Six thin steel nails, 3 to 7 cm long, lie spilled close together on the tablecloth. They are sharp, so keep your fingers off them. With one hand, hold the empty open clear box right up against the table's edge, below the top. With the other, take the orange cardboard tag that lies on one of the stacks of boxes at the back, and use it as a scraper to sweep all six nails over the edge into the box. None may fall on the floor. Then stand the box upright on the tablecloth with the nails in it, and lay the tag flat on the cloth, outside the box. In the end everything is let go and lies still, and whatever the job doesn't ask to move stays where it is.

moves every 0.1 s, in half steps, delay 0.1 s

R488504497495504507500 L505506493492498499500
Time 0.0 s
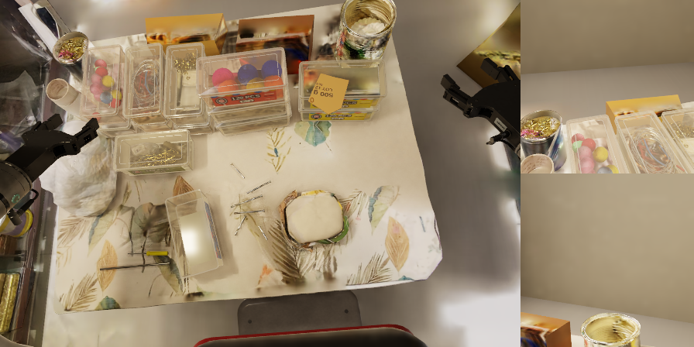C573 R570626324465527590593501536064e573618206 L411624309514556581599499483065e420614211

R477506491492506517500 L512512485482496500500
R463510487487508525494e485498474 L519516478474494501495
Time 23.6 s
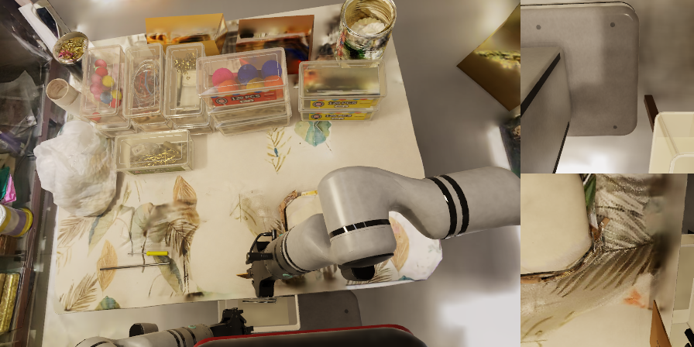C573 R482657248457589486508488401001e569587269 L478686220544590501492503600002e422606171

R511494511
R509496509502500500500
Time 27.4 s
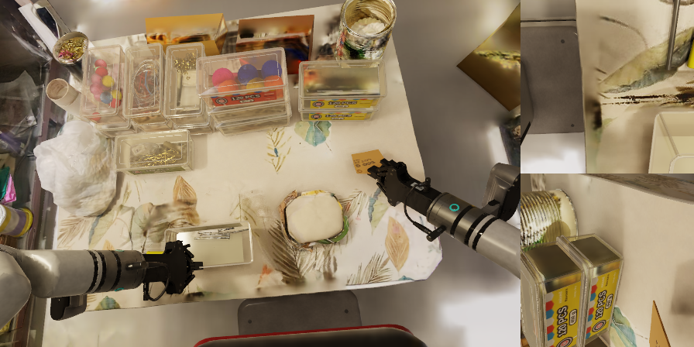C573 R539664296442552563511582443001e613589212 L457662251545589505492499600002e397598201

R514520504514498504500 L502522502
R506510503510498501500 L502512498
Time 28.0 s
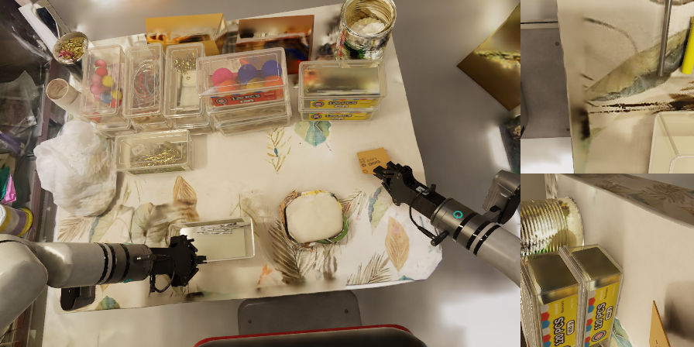C573 R542668297441545567511586451001e609594209 L457666253544589505492499600002e398600203

R498514500 L501514490
R496514498 L501514490
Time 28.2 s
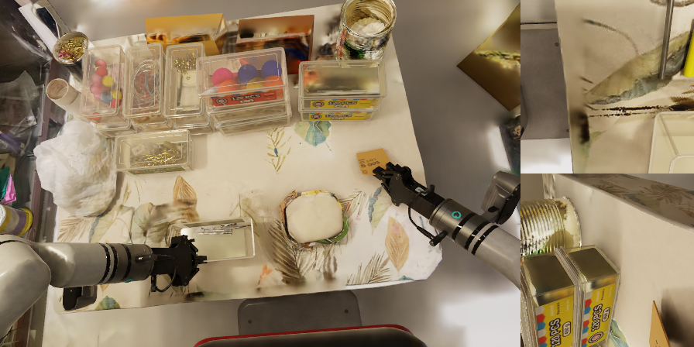C573 R542670297441545567511586451001e609595209 L457667253544589505492499600002e399600202

R496510498 L501512490
R496504498 L501506490
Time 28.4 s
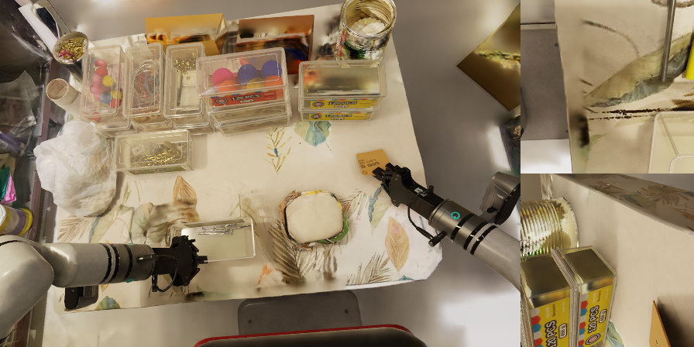C573 R542671297441545567511586451001e608596210 L457668253544589505492499600002e399601202

L501504490
L501504490
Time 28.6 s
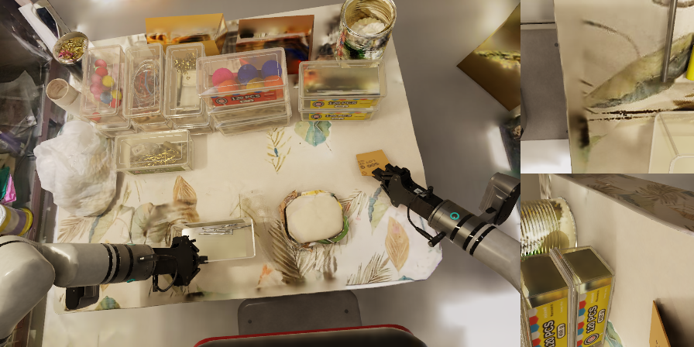C573 R542671297441545567511586451001e608596210 L457669253545589505492499600002e399601202

L501504490
L501504490
L501502490
L501502490
L501502494
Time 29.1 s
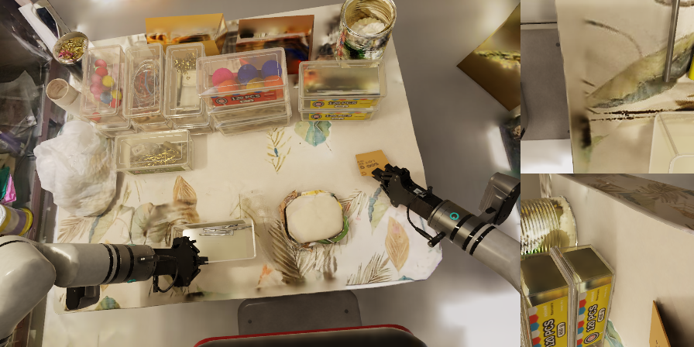C573 R541671297441545567511587451001e608596210 L457669253545589504492499600002e399601202

L501502494
L499500494
L499500494
L498500496
L500500496
L500500496
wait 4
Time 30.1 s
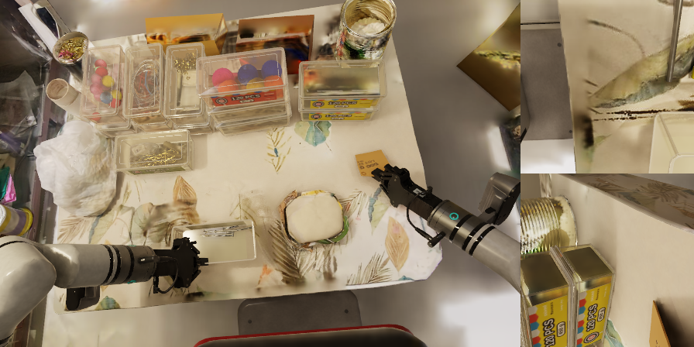C573 R541671297441545567511587451001e608596210 L458669252545589504492500600002e399601202

hold
hold
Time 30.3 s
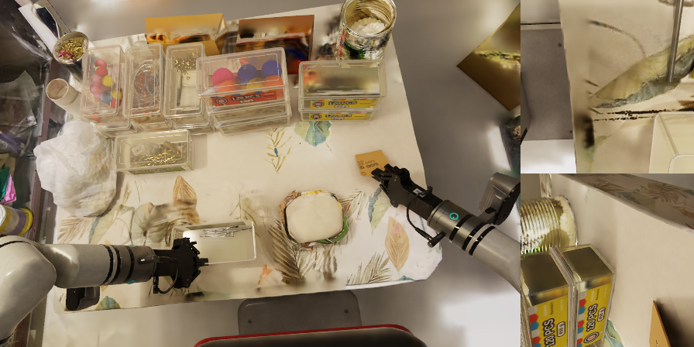C573 R541671297441545567511587451001e608596210 L458669252545589504492500600002e399601202

hold
hold
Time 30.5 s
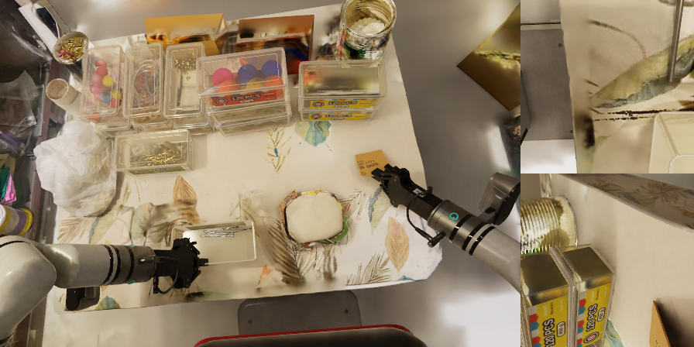C573 R541671297441545567511587451001e608596210 L458669252545589504492500600002e399601202

hold
R500500500500500500522 L500500500500500502524
R500500500500500500522 L500500500500500502524
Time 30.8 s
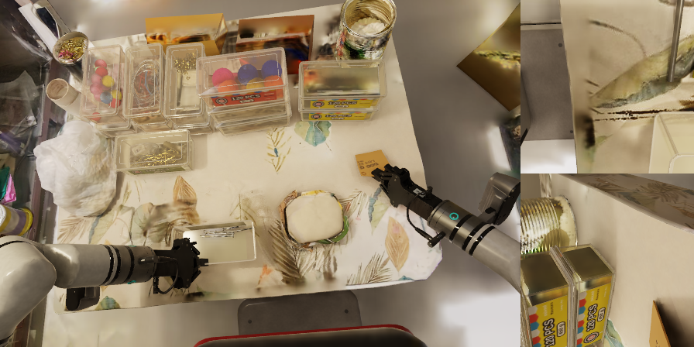C573 R541671297441545567511587451005e608596210 L458669252544590503492500600006e399601202

R500500500500500500516 L500500502500502500518
hold
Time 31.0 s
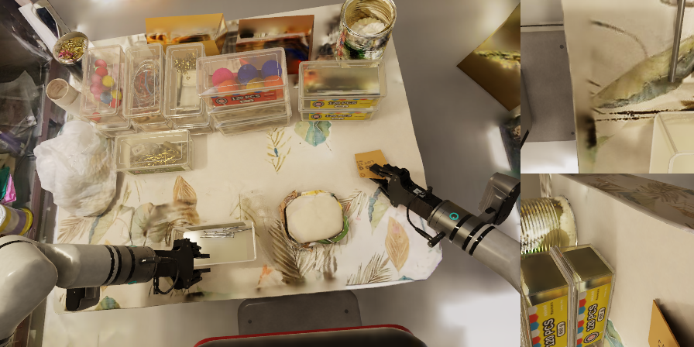C573 R541671297441545567511587451020e608596210 L458669252544590503493500600023e399601203

hold
hold
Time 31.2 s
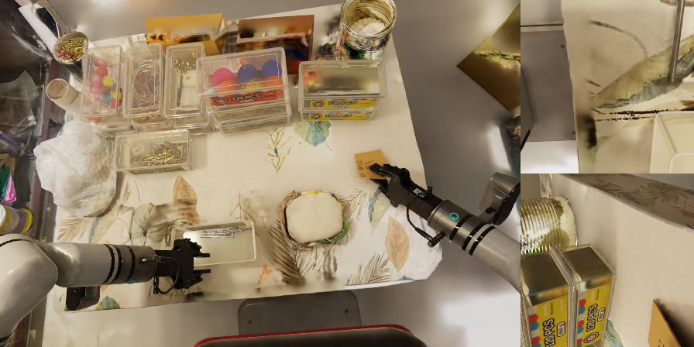C573 R541671297441545567511587451022e608596210 L458669252544590502493501600024e399601203

hold
R514500484 L496484502
R528500467 L494468501
